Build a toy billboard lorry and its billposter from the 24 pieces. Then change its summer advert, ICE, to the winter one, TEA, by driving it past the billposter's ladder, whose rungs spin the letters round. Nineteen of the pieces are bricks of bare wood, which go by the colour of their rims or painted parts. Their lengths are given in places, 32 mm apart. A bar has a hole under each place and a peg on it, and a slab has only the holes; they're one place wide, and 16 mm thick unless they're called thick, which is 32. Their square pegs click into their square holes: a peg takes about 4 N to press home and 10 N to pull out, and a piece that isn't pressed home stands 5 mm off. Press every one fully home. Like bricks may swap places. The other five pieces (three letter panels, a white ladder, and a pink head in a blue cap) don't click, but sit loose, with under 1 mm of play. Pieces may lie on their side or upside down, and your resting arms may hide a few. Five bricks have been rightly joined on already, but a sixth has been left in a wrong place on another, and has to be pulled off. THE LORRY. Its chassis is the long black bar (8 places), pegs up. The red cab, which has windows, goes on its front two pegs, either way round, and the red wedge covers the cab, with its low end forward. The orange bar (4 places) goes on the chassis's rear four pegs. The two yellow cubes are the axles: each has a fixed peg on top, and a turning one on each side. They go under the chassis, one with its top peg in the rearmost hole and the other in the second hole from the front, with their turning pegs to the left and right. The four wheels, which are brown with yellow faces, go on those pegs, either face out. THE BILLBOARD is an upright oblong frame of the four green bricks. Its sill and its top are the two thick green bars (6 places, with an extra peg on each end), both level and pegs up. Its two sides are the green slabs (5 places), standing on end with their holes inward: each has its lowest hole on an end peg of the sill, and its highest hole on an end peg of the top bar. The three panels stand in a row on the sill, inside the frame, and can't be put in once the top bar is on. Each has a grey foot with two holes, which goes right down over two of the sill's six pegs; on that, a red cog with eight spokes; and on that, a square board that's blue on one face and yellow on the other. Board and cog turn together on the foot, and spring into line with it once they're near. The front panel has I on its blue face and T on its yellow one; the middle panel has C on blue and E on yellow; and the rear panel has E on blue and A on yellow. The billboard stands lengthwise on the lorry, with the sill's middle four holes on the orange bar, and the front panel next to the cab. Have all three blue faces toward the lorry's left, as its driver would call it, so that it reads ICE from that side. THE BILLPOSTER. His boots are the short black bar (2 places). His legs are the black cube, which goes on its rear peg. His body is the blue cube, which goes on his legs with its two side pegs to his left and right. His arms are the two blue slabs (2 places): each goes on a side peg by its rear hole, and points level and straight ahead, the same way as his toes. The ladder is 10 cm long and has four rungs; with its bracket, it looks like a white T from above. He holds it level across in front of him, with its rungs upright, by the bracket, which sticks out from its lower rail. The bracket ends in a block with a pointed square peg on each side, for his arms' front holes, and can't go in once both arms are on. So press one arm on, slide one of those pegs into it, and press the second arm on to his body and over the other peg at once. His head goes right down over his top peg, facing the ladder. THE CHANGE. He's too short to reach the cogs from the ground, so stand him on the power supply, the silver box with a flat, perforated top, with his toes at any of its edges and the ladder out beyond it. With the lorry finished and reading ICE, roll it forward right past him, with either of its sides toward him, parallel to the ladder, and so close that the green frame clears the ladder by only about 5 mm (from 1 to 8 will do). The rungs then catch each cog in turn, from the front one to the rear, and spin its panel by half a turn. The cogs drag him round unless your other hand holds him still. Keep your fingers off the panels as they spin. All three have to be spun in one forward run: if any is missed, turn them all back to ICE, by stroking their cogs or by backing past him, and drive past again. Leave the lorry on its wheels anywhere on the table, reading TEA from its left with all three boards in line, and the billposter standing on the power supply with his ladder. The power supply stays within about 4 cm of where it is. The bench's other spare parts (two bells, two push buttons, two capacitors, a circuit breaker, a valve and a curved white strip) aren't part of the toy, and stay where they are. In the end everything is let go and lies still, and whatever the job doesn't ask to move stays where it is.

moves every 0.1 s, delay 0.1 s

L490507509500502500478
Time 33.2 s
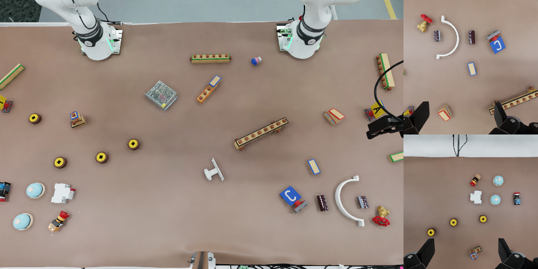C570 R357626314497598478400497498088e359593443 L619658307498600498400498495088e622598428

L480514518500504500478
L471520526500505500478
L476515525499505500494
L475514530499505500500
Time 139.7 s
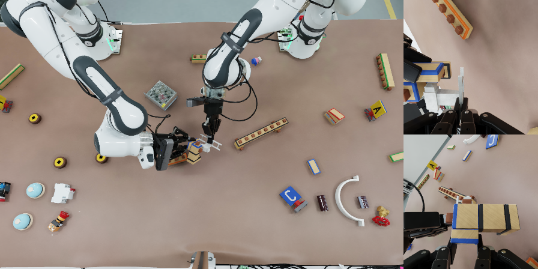C570 R485728326582555519472566431031e376629400 L502734328493560420546573550004e580614423

L501501499
hold
hold
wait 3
L498502502500500501496
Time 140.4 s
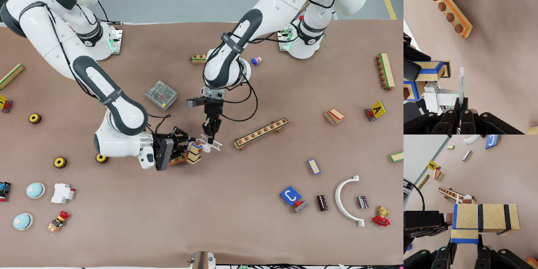C570 R485728326582555519471566431031e376629400 L503734328493560420546573550004e580614423

L496503503
L496503503
L497503502
L498503501
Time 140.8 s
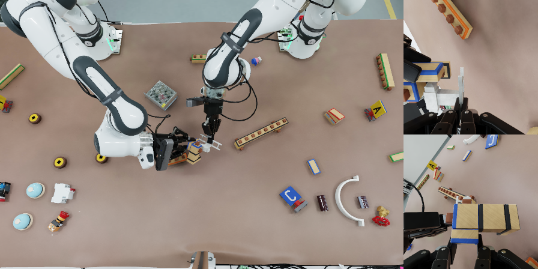C570 R485728326582555519471566431031e376629400 L502734328493560420547573550004e580614424

L499503501
L499503501
L499503501
L499503501
L499503500
L499502500
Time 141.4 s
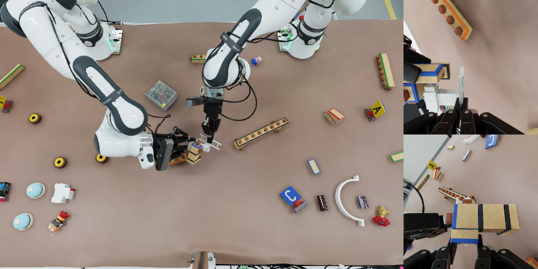C570 R485728326582555519471566431031e376629400 L502734328493560420546573551004e580615424

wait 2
L499499499
L499498499
L497499499
L496499500
L496500500
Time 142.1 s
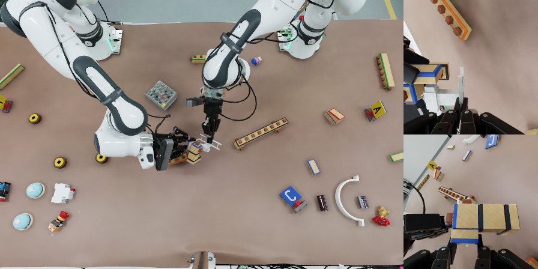C570 R485728326582555519471566431031e376629400 L502735328493560420545573551004e579615423

L497500501
hold
hold
L499501500
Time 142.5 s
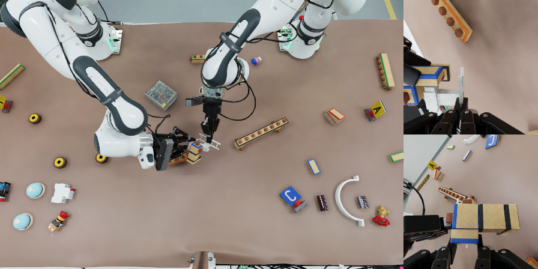C570 R485728326582555519472566431031e376629400 L501734329493560420545573551004e579615424

L498501500
L498501500
L498501500
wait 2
L500500500
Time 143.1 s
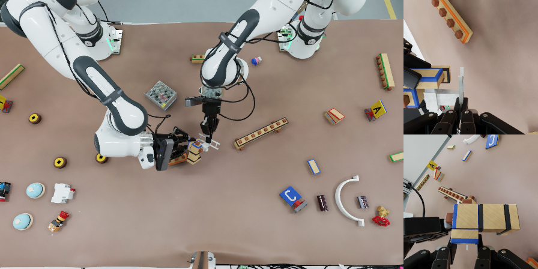C570 R485728326582555519472566431031e376629400 L500735329492560420545574550004e579615423

L499500501
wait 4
L500500501
L499500501
L497500502
L496501503
L495501503
L494501504
L494501504
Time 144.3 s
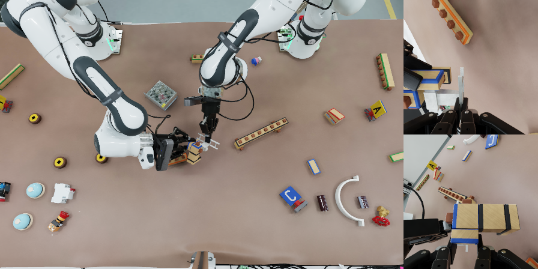C570 R485728326582555519472566431031e376629399 L500735329493559420545574550004e578615423

L493501505
L494501504
L495500504
L495500503
L495500503
L495500503
L495500503
L495500503
L495500503
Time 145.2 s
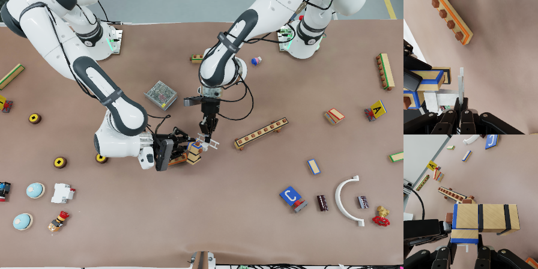C570 R485728326582555519471566431031e376629399 L500735329493559420545574550004e578616423

L496500503
L496500503
L496500503
L496500503
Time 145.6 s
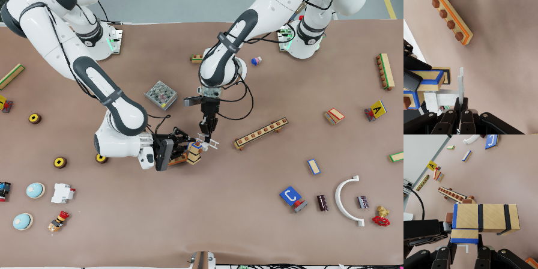C570 R485728326582555519472566431031e376629399 L499735330493559420545574551004e578616423

L496500502
L496500502
L497499501
L502499498
L502499498
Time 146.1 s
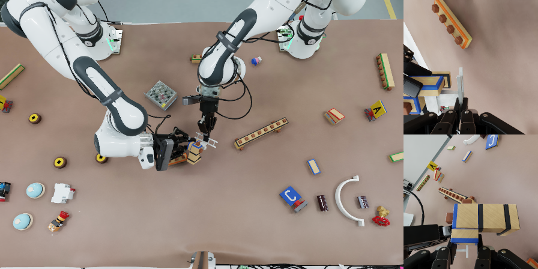C570 R485728326582554519472566431031e377629399 L498735331492560420546573550004e578616424

L502499498
L502499498
L502499498
L502499498
L502499498
L502499498
L502499498
L502499498500500500517
L502499498500500500517
L502499498500500500517
R498501500 L503501499500500500505
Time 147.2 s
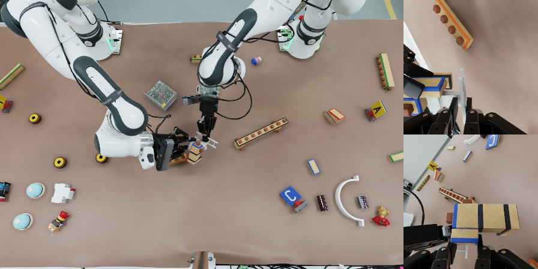C570 R486728326582554519472567431031e377629400 L497734330492560420545574550021e578616424

R496502498 L506495511
R496502498 L507488522
R496502498 L516484525503497503500
R496502498 L526480526506493507500
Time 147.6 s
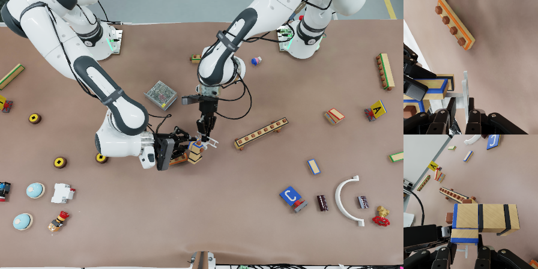C570 R486728326582554519472567431031e377629400 L497734332491560420545574550021e579614424

R496501498 L539483517510488513540
R497501499 L548487508512484517540
L555493501514482518540
L556497498515481518531
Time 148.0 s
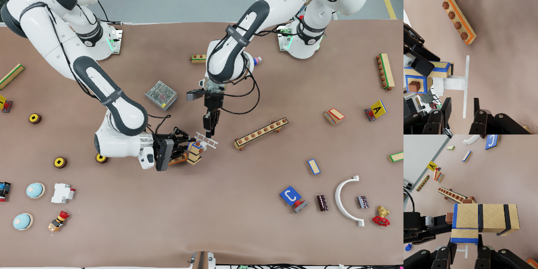C570 R485728326582554518471566431031e377629399 L504730333491565425533573560040e584610426

L554499499515480518520
L552499500515479518508
L550499501515478517500
L549499502514478517500
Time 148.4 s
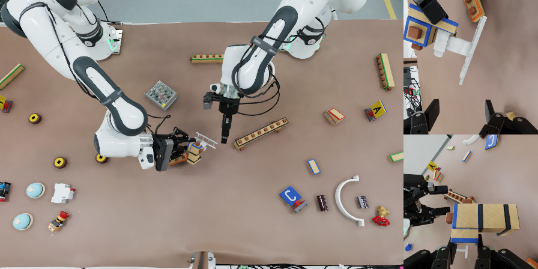C570 R485728326582554518471566431031e376629399 L519730329491576436506565576066e593606424

L548499501514478516500
L548499502514478515500
L548499502515477513500
L548499502515478512500
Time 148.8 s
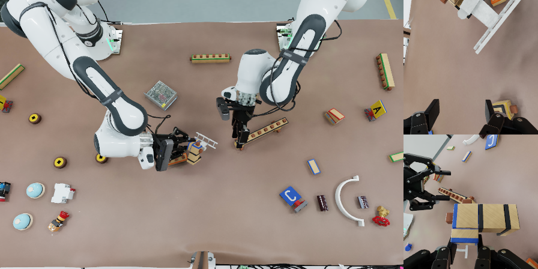C570 R485728326582554518471566431031e376629399 L530730325490582444482554582066e599605423

L548499503515478511500
L547499504515478511500
L546500506515478510500
L545500506515478509500
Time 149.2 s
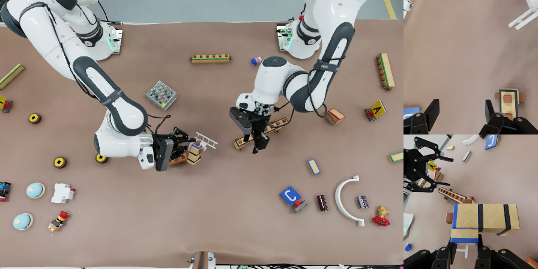C570 R485728326582554518471566431031e376629399 L543729321491588454457538582066e605603422

L545501507515478508500
L545502508516478507500
L545502509517477506500
L544502509517477505500
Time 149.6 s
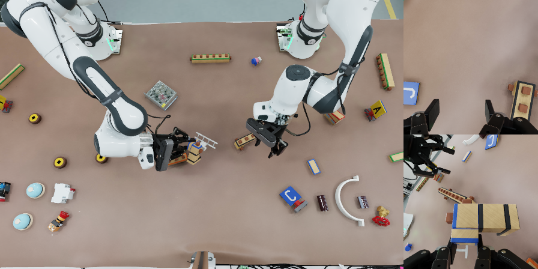C570 R485728326582554518471566431031e376629399 L558729317490593465434520572066e611602422

L542501507517477505500
L540500505517477504500
L538501504518477504500
L537502503518477504500
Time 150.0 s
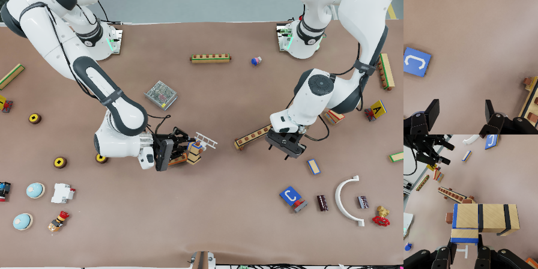C570 R485728326582555519471566431031e376629399 L570729315491596475419508558066e615602421

L535505502518476504500
L534509500518475504500
L533514498518474503500
L532518497519474503500
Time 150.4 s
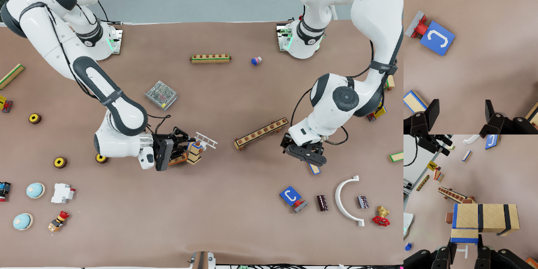C570 R485728326582555519472566431031e376629399 L583728313493599486408498539066e618603419

L531521496519473502500
L531522495519473502500
L531524495519473501500
L531525495519473500500
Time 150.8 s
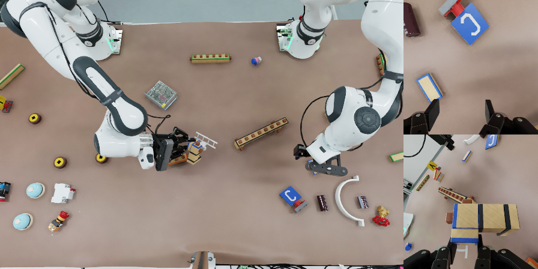C570 R485728326582555519472566431031e376629399 L596732310493600499401493515066e621608413

L528524495518474499500
L523522496516477499500
L516519497514480500500
L507514501511486500500
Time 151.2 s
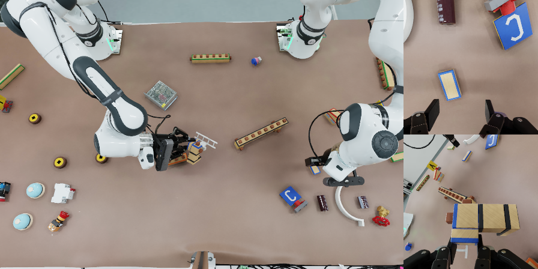C570 R485728326582555519472566431031e376629399 L608738306494599512401495489066e624615405

L504511503510488500500
L502509505510489500500
L502508506509489500500
L502508505509490500500
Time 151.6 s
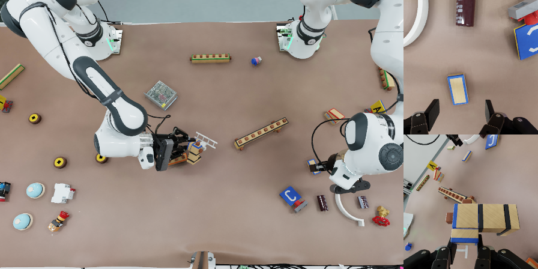C570 R485728326582555519472566431031e376629399 L612740304494599516402497482066e624619401

L502508506508490500500
L501508506508491500500
L500508506508491500500
L500508507508491500500
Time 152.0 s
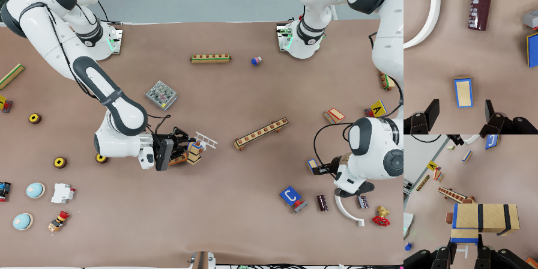C570 R485728326582555519472566431031e376629399 L615742303494598518403498476066e625622399

L497506507507493500500
L495505508507494501500
L493504509506496501500
L492503510506496501500
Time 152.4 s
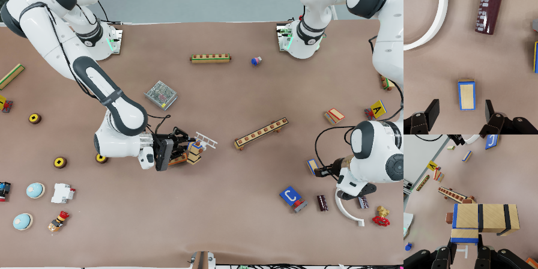C570 R485728326582555519472566431031e376629399 L616743303494598520404499472066e625624398

L492503510505496501500
L492503510505496501500
L493503508504497501500
L494502505503498500500
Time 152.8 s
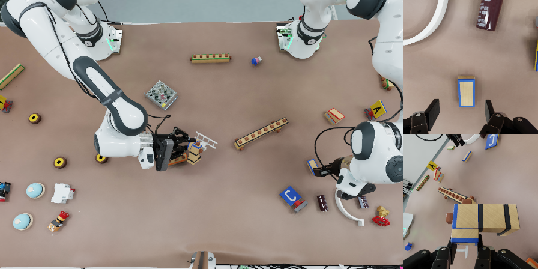C570 R485728326582555519472566431031e376629399 L615743305492597523405500470066e625625397

L496501502
L497500500
hold
hold
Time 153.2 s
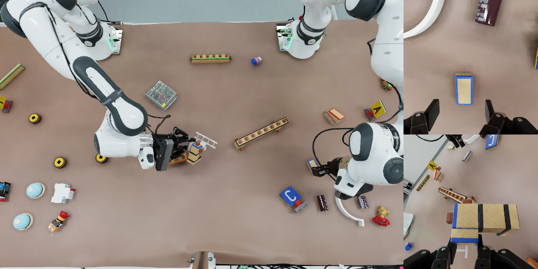C570 R485728326582555519472566431031e376629399 L614744305492597525405500469066e625625397

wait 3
L500511503
L500519505
L499525507
L499522505
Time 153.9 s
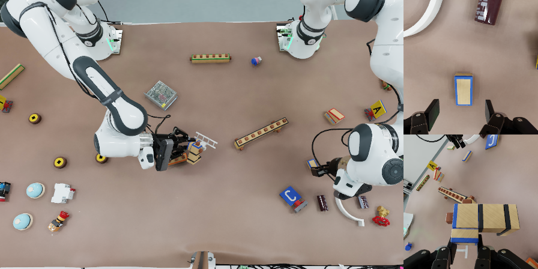C570 R485728326582555519472566431031e376629399 L614745306492596526405501469066e625626396

L499520504
L499517504
L499515503
L499513504
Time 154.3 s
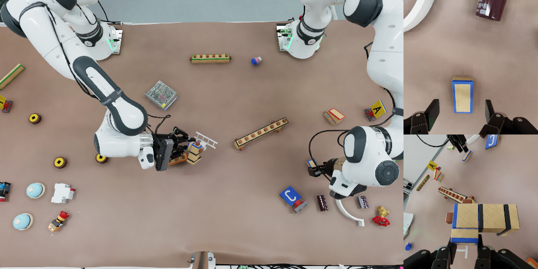C570 R485728326582555519472566431031e376629400 L614752307492596526405501469066e625628395

L499512504
L499512504
L499512503
L499511503
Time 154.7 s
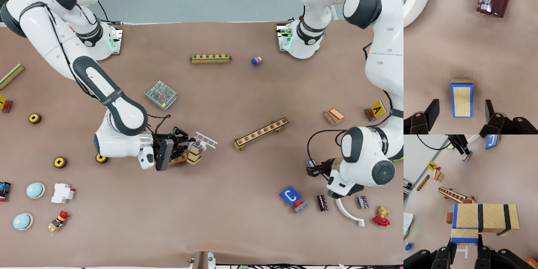C570 R485728326582555519472566431031e376629400 L613754308492596526405501469066e625629394

L499509502
L500506502
L500504501
L500503501
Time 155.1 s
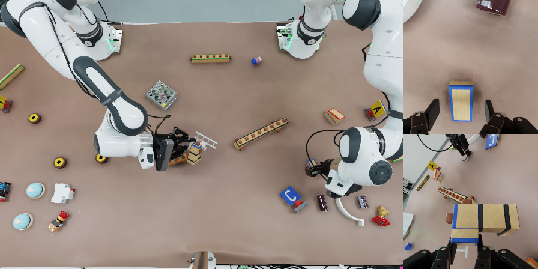C570 R485728326582555519472566431031e376629400 L613756308492596526405500469066e625630394

L500502501
L500502501
L500502502
L501500503
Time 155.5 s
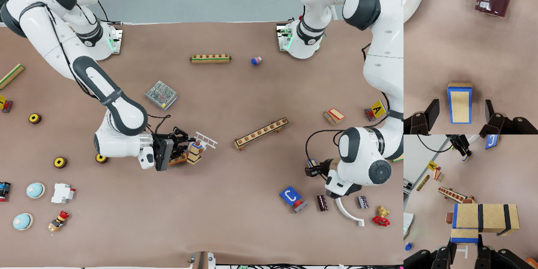C570 R485728326582555519472566431031e376629400 L613757308492596525405500469066e625630394

L502498503
L502496502
L502495502
L502496501
